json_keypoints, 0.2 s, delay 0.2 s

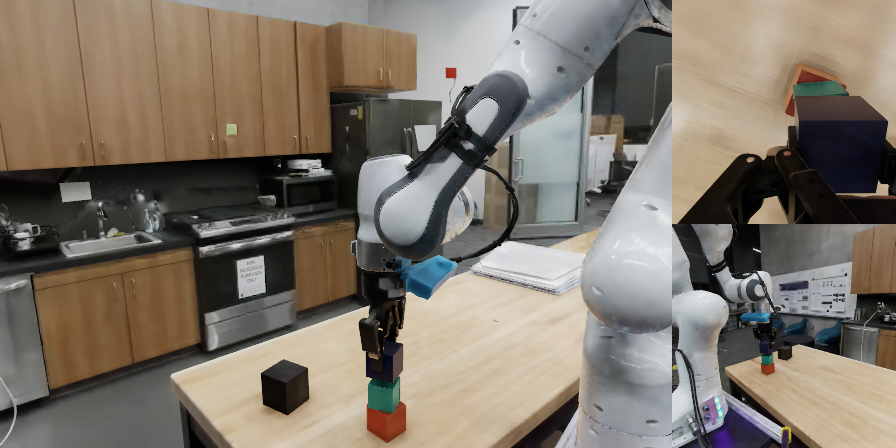R 342 53 138, 0 0 -100, -18 98 0, 50. Camera -61 650 521, 63 -75 -20, -77 -64 -3
{"arm": {"points": [341.5, 52.2, 258.2, 348.1, 18.1, 138.0, 335.6, 87.4, 138.3]}}

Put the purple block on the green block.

{"arm": {"points": [343.2, 52.4, 251.0, 345.8, 37.7, 130.9, 340.4, 67.7, 131.0]}}
